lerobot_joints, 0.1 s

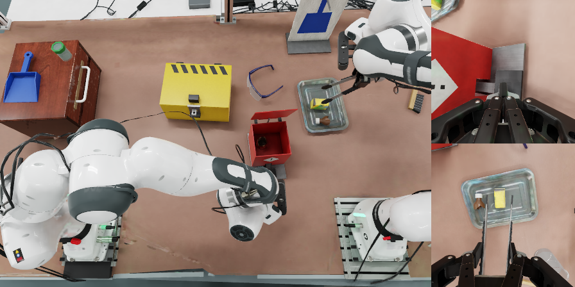R joints 13 -7 -1 -136 -11 126 -63, 463 -461 226, -2 -15 -99, 99 -16 0, 50. L joints -66 45 -19 -105 97 136 -70, 167 -161 26, 61 -38 -70, -78 -12 -62, 0. Camera -39 5 1038, 32 4 -95, -1 -100 -5
{"right_j1.pos": 13.1, "right_j2.pos": -6.8, "right_j3.pos": -0.7, "right_j4.pos": -135.8, "right_j5.pos": -10.5, "right_j6.pos": 125.9, "right_j7.pos": -62.7, "right_grip.pos": 57, "left_j1.pos": -66.1, "left_j2.pos": 44.7, "left_j3.pos": -19.3, "left_j4.pos": -104.9, "left_j5.pos": 96.8, "left_j6.pos": 135.6, "left_j7.pos": -70.1, "left_grip.pos": 0}

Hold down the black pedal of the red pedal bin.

{"right_j1.pos": 13.3, "right_j2.pos": -2.5, "right_j3.pos": 0.9, "right_j4.pos": -135.0, "right_j5.pos": -14.4, "right_j6.pos": 127.8, "right_j7.pos": -60.3, "right_grip.pos": 56, "left_j1.pos": -65.9, "left_j2.pos": 46.4, "left_j3.pos": -19.1, "left_j4.pos": -104.0, "left_j5.pos": 96.7, "left_j6.pos": 136.0, "left_j7.pos": -70.1, "left_grip.pos": 1}
